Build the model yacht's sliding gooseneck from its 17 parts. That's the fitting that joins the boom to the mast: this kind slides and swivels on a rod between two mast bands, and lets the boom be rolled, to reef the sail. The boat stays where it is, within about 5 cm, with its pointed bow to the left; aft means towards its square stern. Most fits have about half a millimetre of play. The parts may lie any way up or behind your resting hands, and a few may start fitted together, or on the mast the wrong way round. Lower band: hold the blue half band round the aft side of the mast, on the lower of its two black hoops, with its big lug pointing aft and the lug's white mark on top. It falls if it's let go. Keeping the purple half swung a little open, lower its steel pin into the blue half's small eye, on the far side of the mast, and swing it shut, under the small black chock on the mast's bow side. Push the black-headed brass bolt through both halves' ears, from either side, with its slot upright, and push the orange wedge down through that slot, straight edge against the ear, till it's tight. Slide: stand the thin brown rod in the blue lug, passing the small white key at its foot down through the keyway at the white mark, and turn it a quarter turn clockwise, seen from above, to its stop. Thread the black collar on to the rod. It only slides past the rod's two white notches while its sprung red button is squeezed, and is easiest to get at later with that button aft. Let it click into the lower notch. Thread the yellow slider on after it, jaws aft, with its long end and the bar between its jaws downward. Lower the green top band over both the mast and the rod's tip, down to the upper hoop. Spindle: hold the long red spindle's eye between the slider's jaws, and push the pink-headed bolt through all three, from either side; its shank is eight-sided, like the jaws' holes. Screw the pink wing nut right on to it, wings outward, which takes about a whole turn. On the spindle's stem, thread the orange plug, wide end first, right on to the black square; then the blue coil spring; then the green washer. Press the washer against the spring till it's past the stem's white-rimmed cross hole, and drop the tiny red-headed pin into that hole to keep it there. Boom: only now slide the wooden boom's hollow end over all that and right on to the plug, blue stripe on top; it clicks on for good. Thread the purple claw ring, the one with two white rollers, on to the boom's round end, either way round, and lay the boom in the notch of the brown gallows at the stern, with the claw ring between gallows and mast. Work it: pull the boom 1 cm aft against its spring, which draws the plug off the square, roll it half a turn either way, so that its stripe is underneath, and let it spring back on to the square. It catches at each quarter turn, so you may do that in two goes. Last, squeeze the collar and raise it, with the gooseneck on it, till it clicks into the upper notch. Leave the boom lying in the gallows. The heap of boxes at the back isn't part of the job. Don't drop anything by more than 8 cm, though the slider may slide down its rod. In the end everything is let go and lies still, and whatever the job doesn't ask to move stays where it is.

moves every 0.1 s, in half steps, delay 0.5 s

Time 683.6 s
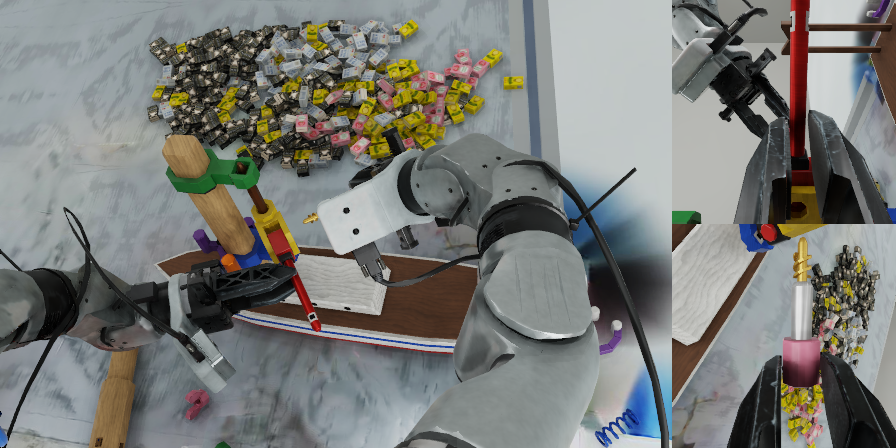C554 R476638355440565547474429565019e508593292 L463638333599500513500600500009e409599306

R500504496 L498500504
R500504496 L498500504
R502506496 L496500504
R502506496 L496500504
R502506496 L496500504
R502506496 L498500504
R502506496 L498500504
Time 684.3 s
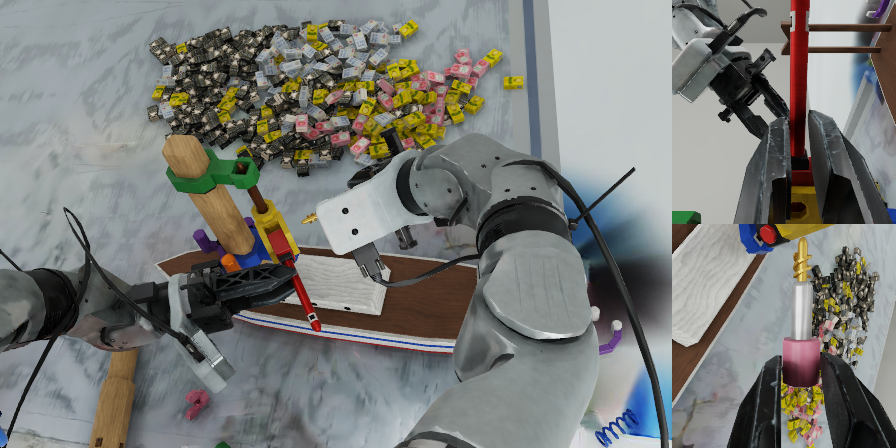C554 R476638355440565547473429565019e508593292 L463638332599500513500600500009e409599306

R502506496 L498500504
R502506496 L496500504
R502506496 L496500504
R502504498 L496500504
R500504498 L498500504
L498500504
L498500504
L498500504
L497500506
L495498511
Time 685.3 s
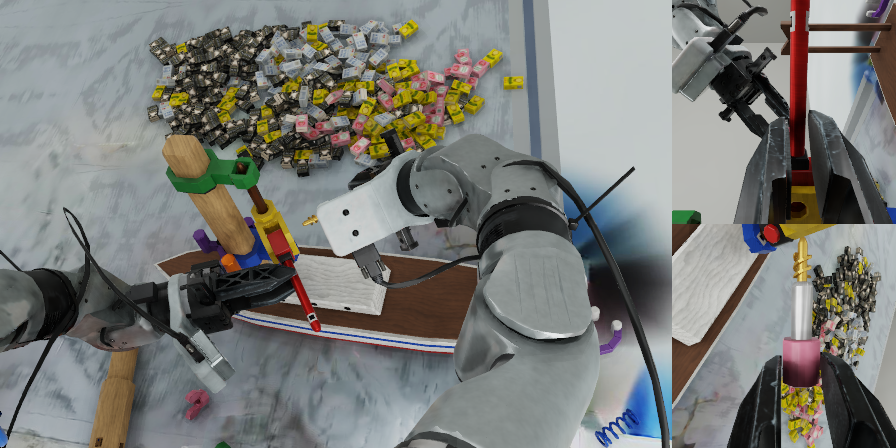C554 R476639354440565546473429565019e508593292 L463638333599500513500600500009e409599306

L497498508
L498500504
hold
hold
hold
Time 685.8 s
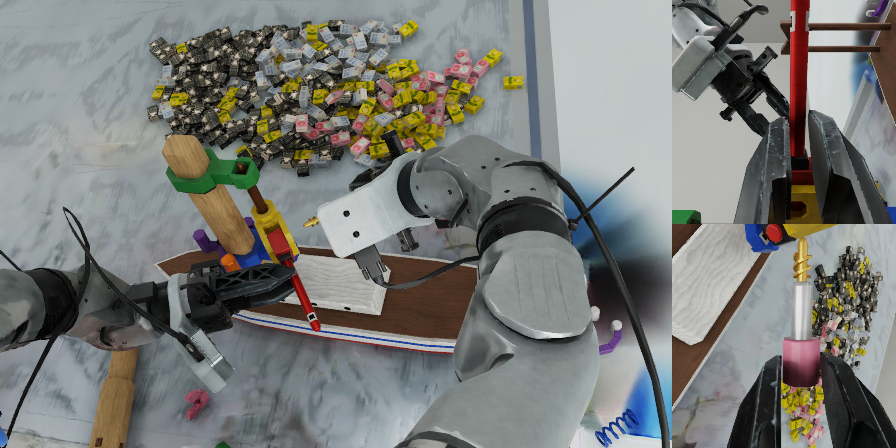C554 R476639354440566546472429565019e508593292 L462638333599500513500600501009e409599306

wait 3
R498502498
R496506496
R495508495
R499510494
R497508494
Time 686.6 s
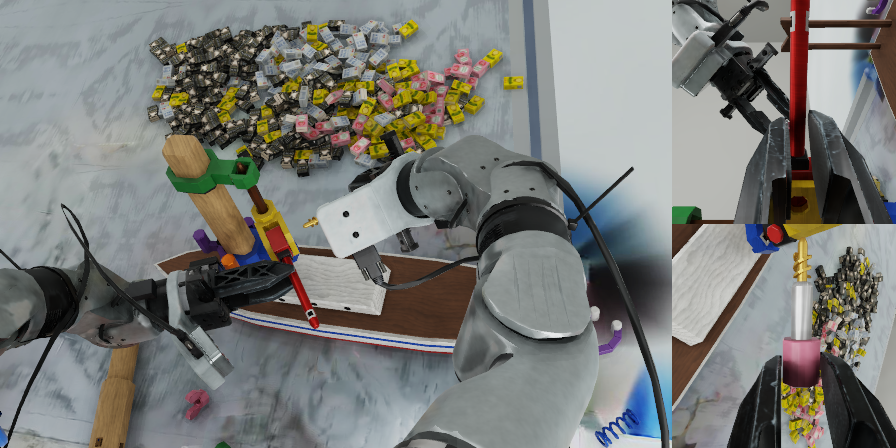C554 R476639354440566546472429565019e508593292 L462638333599500514499600501009e409599306

R495506495
R495506495
R500504496
R502504498
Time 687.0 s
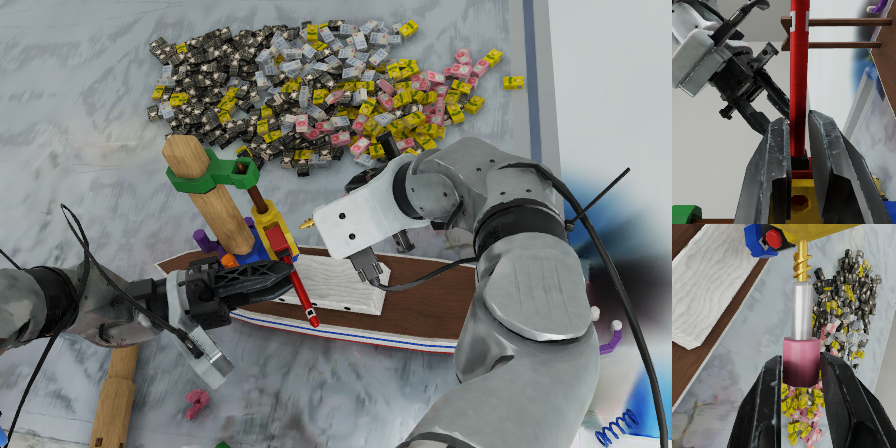C554 R475639354440565546472429564019e508593292 L462638334599500514500600501009e409599306

R504504498
R504504498
R504504498
R504504498
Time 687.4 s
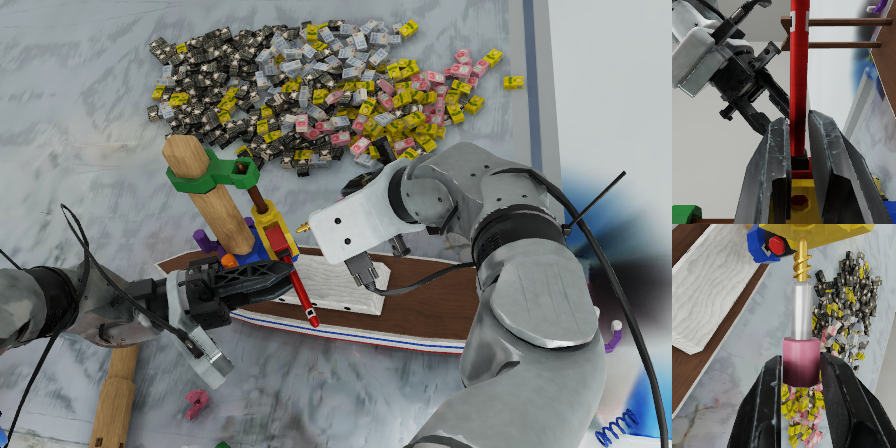C554 R474640353440565546472429564019e509594291 L462638334599500514500600501009e409599306

R504504498
R504504498
R504504498
R502502498
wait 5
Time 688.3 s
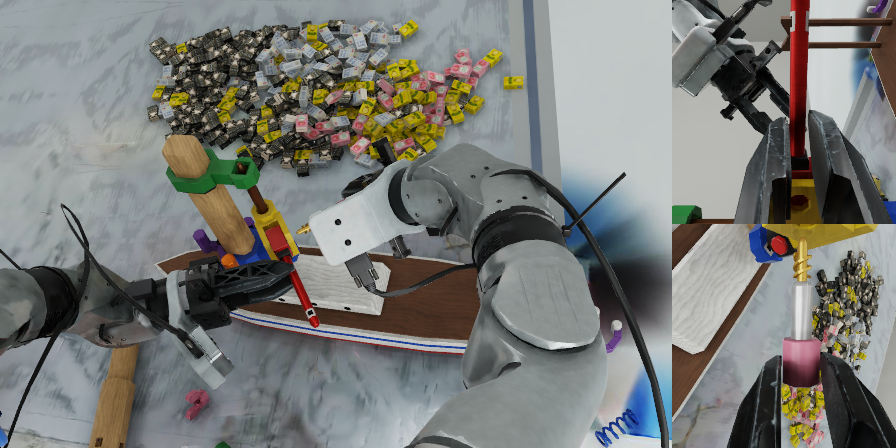C554 R474640353440566546472429565019e509594291 L462638334599500514500600501009e409599306

hold
R498500498500498502490
R496498496
R496498498
R496498500
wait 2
R496498500
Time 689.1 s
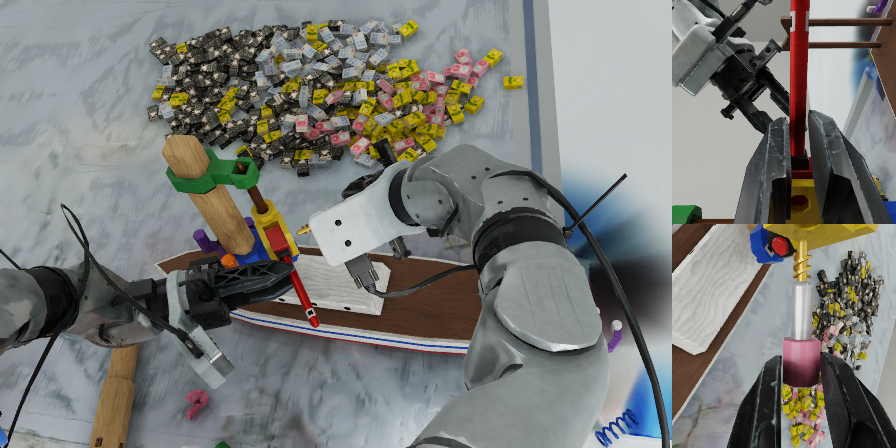C554 R474640353440566546472429565019e509594291 L462638334599500514500600501009e409599306

R496498500
hold
hold
hold
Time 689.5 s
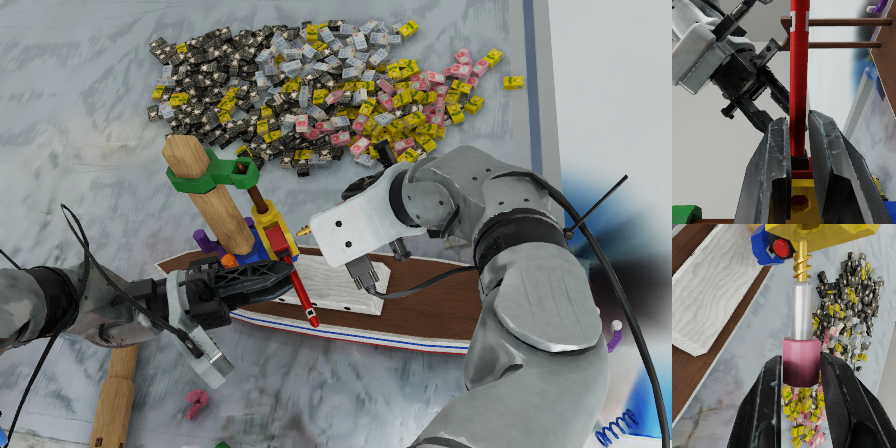C554 R474640353439565545472429565019e509594291 L462638334599500514500600501009e409599306

hold
hold
R496498500
R496498500
R496498502
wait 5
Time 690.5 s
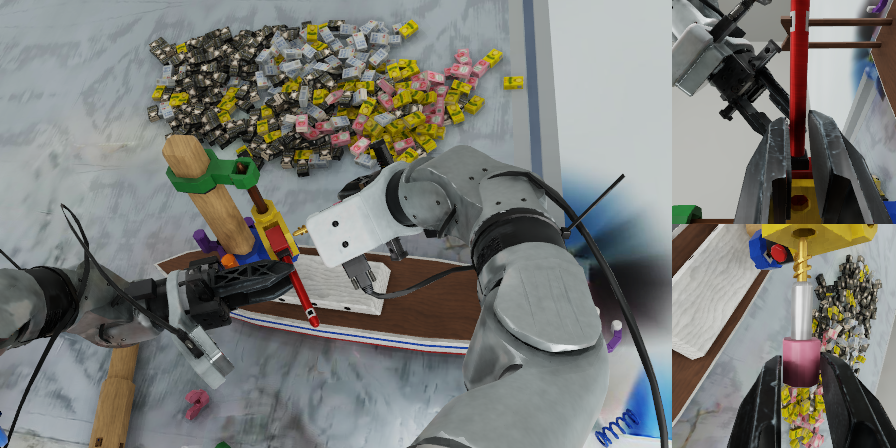C554 R473640353439565545472429564019e509594291 L462638334599500514500600501009e409599306

hold
hold
R498500498
R496500496
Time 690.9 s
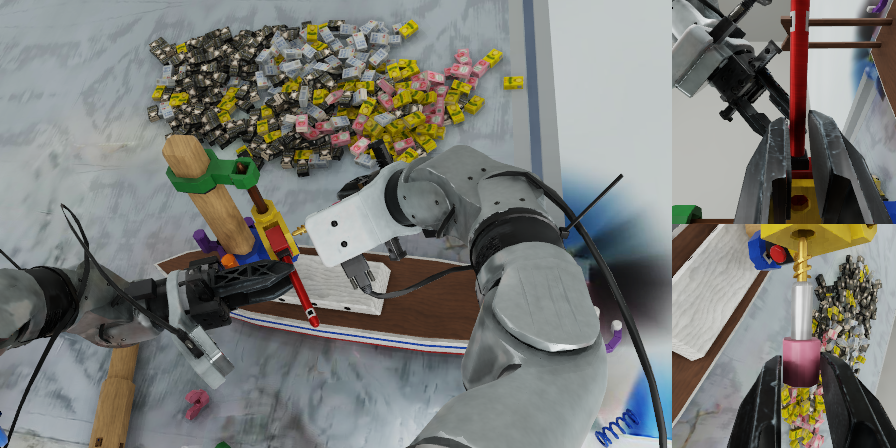C554 R473640353439565545472429564019e509594291 L462638334599500514500600501009e409599306

R492498497
R491502495
R491504493
R493502493
R493500495
R491502495
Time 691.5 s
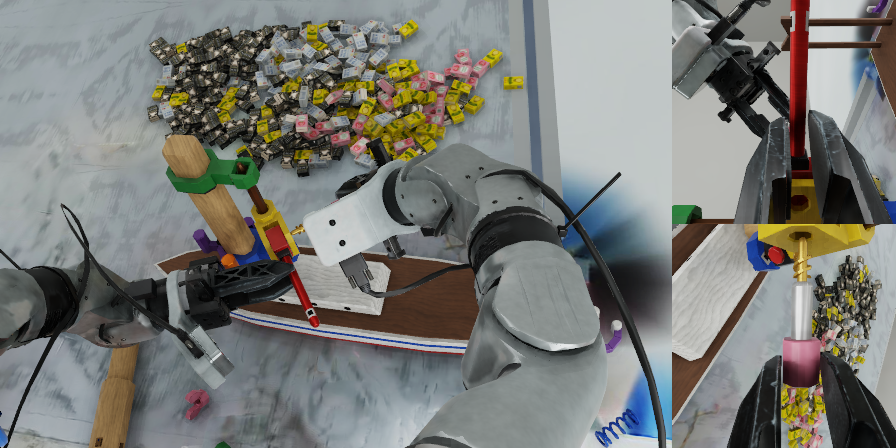C554 R472639353439565545471429564019e509594291 L462638334599500514500600501009e409599306

R489502493
R487502493
R485500492
R483500492
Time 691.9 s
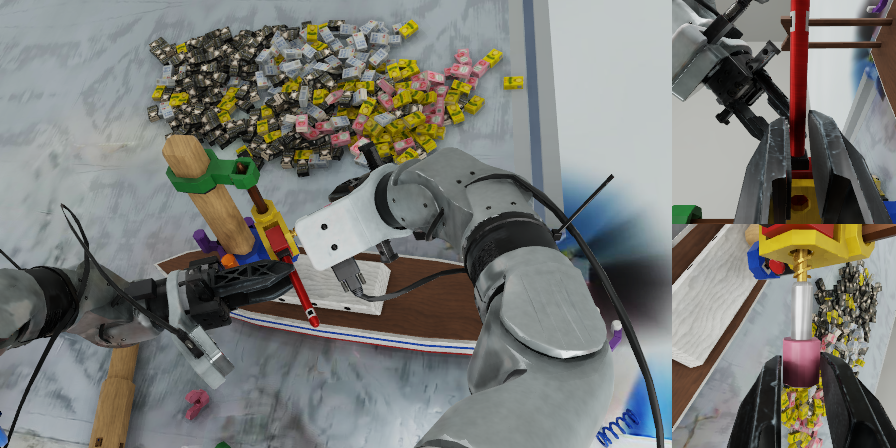C554 R471640352439565545471429564019e510595290 L462638334599500514500600501009e409599306

R500500500500500500490
hold
hold
hold
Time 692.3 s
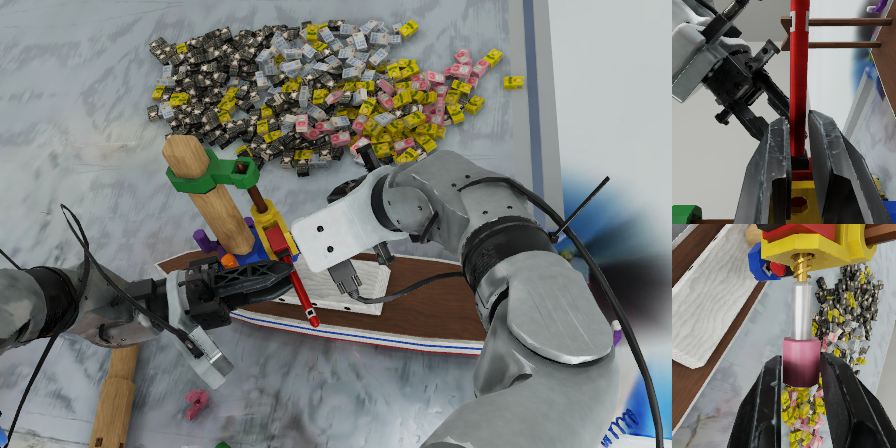C554 R470640352440566546471429565019e511595290 L462638334599500514500600501009e409599306

hold
hold
R496500498502498502490
R494500497502496504490
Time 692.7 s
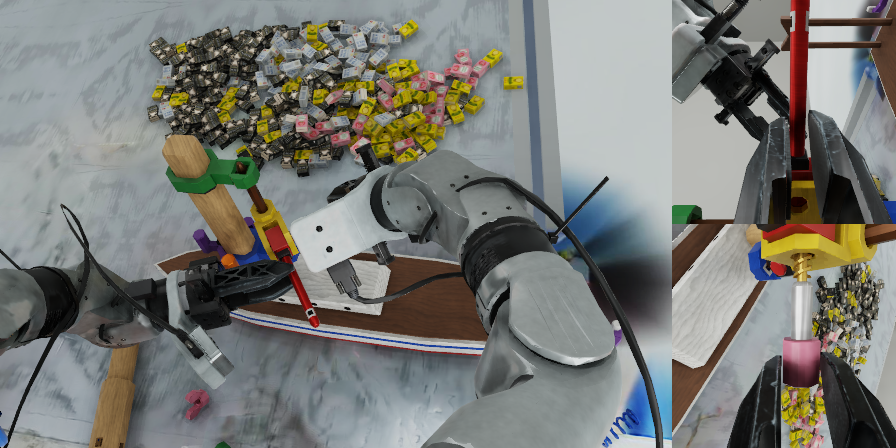C554 R470640352441566546471429565019e511595289 L462638334599500514500600501009e409599306

R489500495502496504490
R489502493
R491502495
R493504495
R496504496
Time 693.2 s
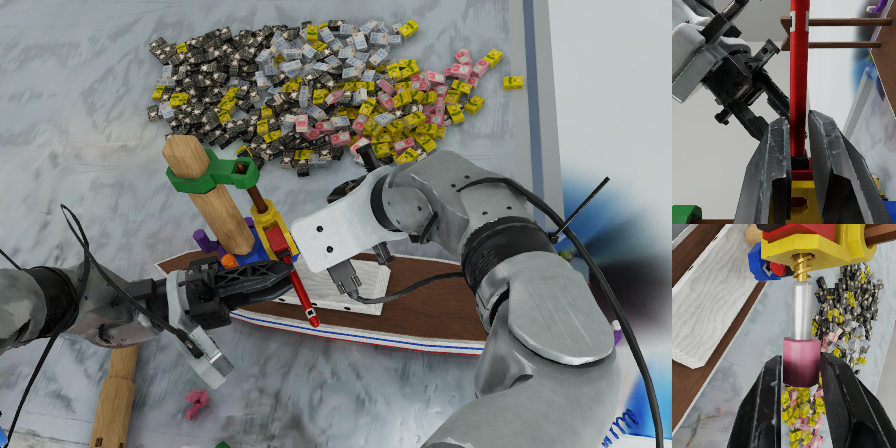C554 R470640352440566546472429564019e511595289 L462638334599500514500600501009e409599306

R493504495
R491502493
R491502495
R491502495
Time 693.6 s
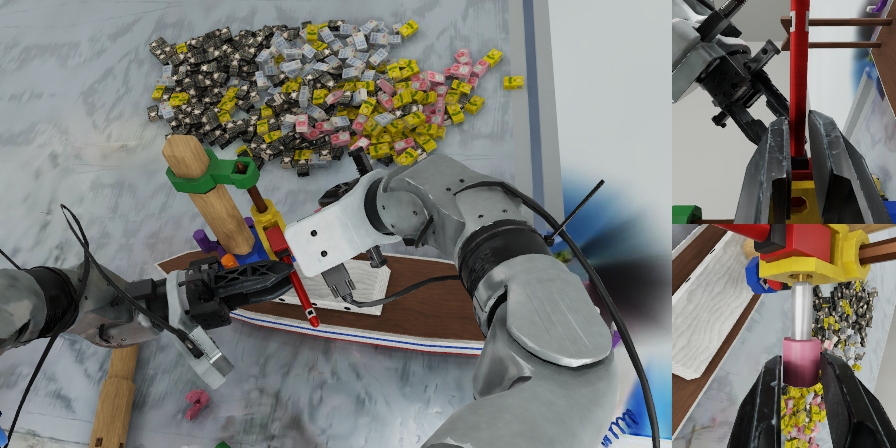C554 R468639351438564545472428563019e510596289 L462638334599500514500600501009e409599306

R487502493
R483502492
R483502492
R479502490
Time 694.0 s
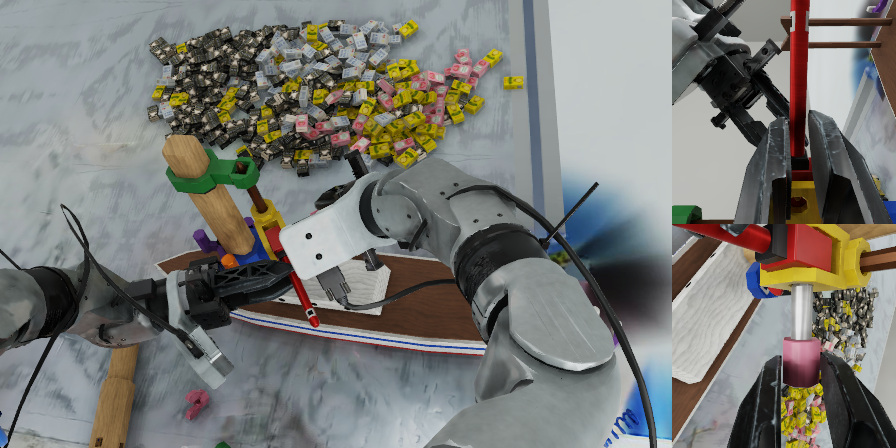C554 R467640351439564546472428563019e511596289 L462638334599500514500600501009e409599306

R477502489
R477502489
R477502489
R500500500500500500490
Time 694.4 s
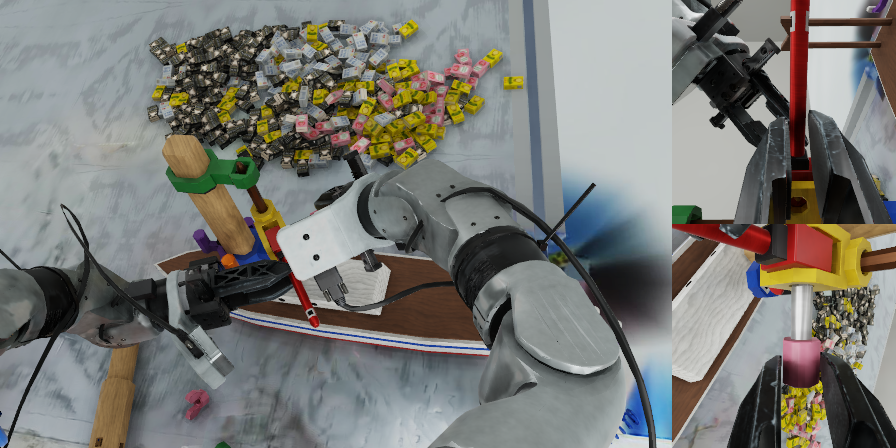C554 R467640351440565547472428564019e511596288 L462638334599500514500600501009e409599306

hold
R496500498
R494500499
R492500497
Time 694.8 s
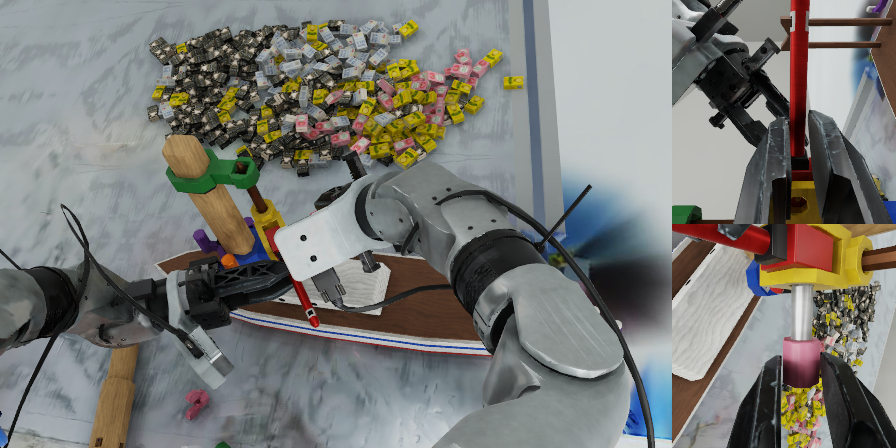C554 R467640351441565548472428564019e512596288 L462638334599500514499600501009e409599306

R491498495498496502490
R489498493496492504490
R485498492496492504490
R485498492498494504490
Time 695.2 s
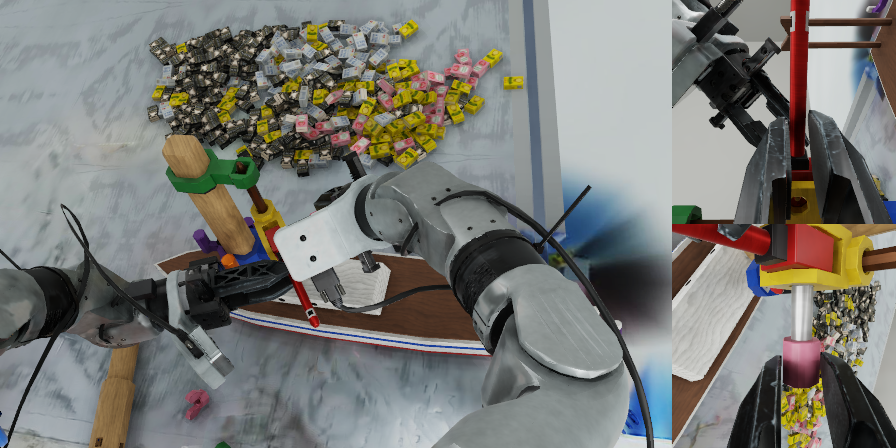C554 R467640351441565548472428564019e511597288 L462638334599500514499600501009e409599306

R489498493
R487498493
R487498491
R483498490
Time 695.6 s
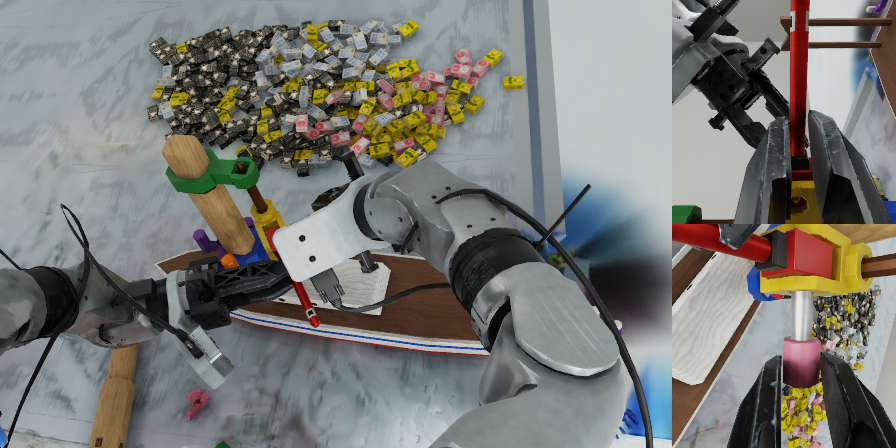C554 R466640350440565546472429564019e511596288 L462638334599500514500600501009e409599306

R481498490
R485498492
R483498490
R481498490
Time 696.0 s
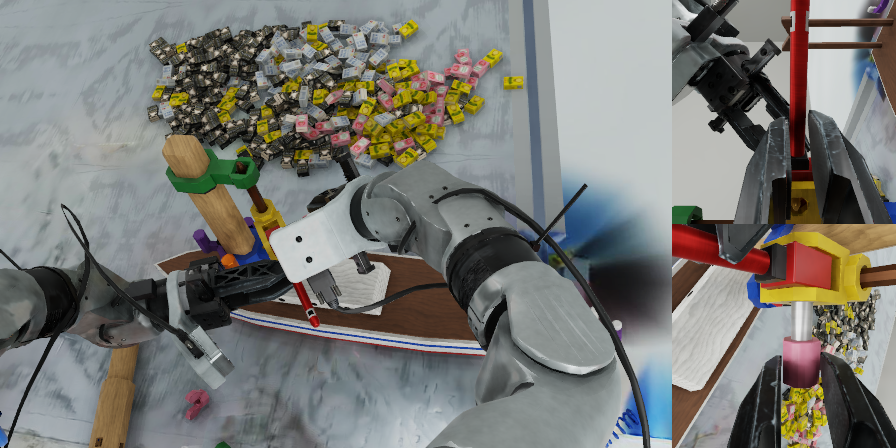C554 R465640350439565545471429564019e511597289 L462638334599500514500600501009e409599306

R478498488
R478498488
R477498489
R477498489
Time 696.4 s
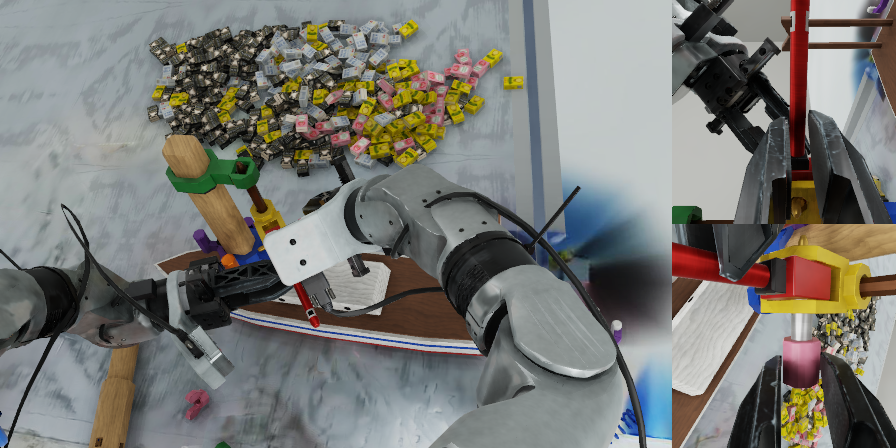C554 R464640349439565545472429564019e511597288 L462638334599500514500600501009e409599306

R474498487
R477498489
R479498490
R483498490
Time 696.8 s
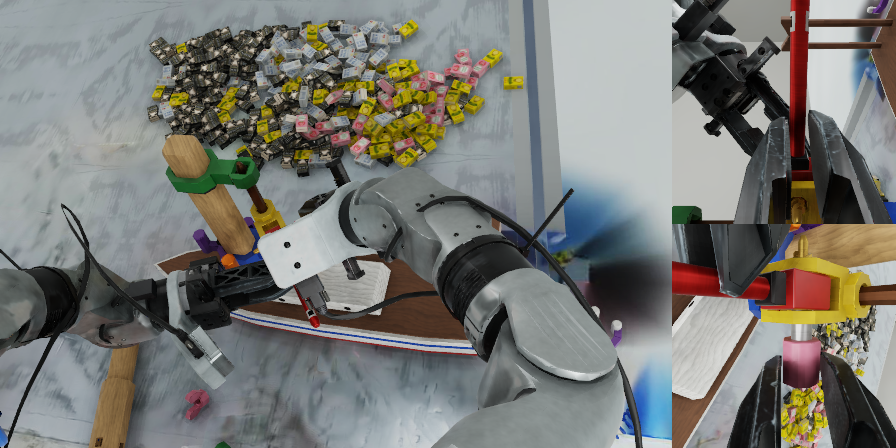C554 R463640349440565546472429564019e511597288 L462638334599500514500600501009e409599306

R485498492
R483498492
R483498492
R485498492
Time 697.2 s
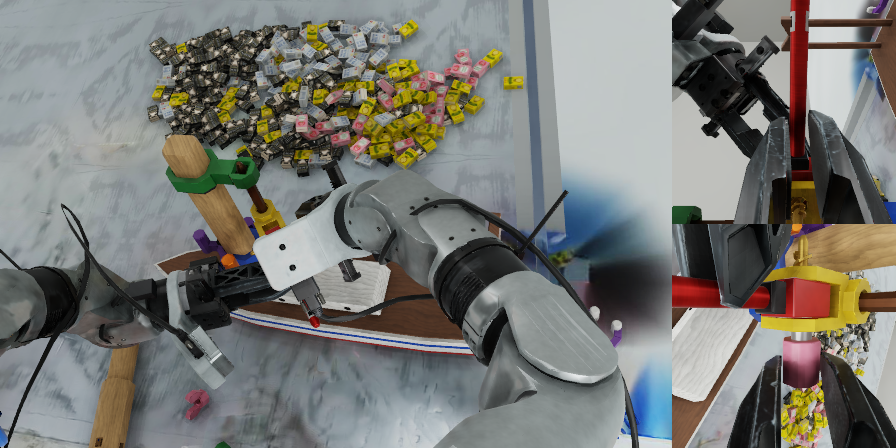C554 R462640348440566546472429564019e511598288 L462638334599500514500600501009e409599306

R485498492
R485498492
R483498490
R480496486
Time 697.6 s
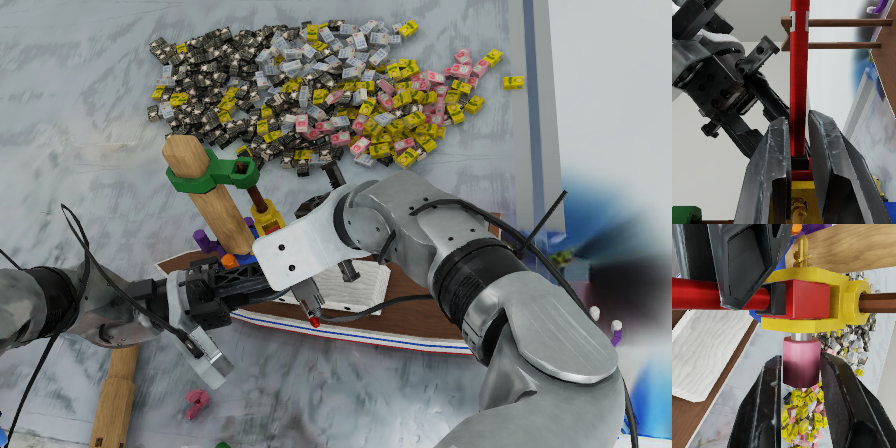C554 R462640348440566546472429564019e511598287 L462638334599500514500600501009e409599306

R478496486
R476496485
R476498485500494502490
R476496487500494502490
R478496486500492504490
R480498488498492504490
R480498488498492504490
R480498488498494504490
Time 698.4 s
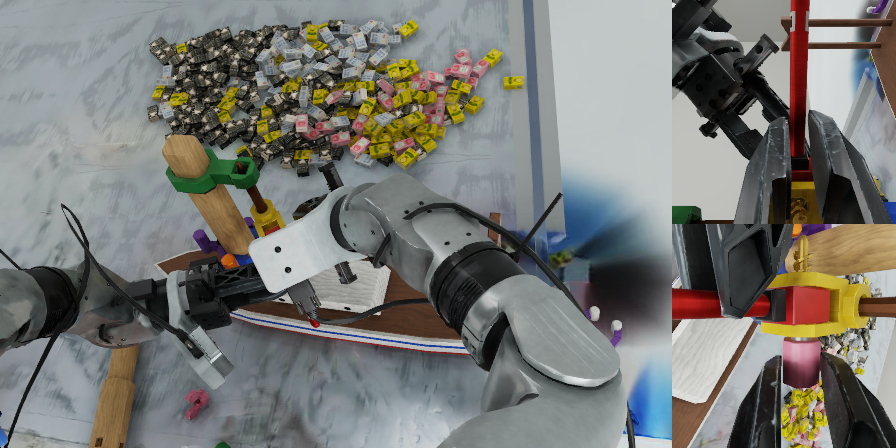C554 R462640348441566547472429565019e511598287 L462638334599500514500600501009e409599306

R480496488498494504490
R480496488498494504490
R480496488500492504490
R485498490500492504490
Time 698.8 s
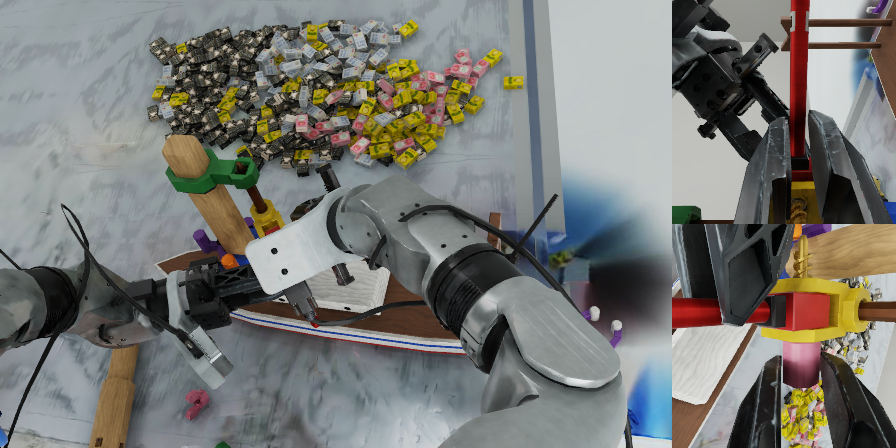C554 R461640348441566547472429565019e511598287 L462638334599500514500600501009e409599306

R489498491500492504490
R491498493500494504490
R495498495498494504490
R498498496498494502490
